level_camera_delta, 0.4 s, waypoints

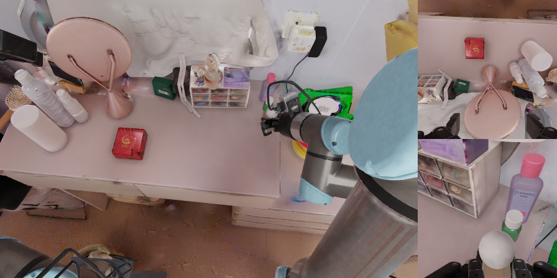R 166 738 422, -30 76 58, 89 0 45, 31. L -336 339 317, 5 88 47, -100 1 8, 88. Camera 771, -3 90 43, 100 3 0

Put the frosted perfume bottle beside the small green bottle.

R500502502500501500469
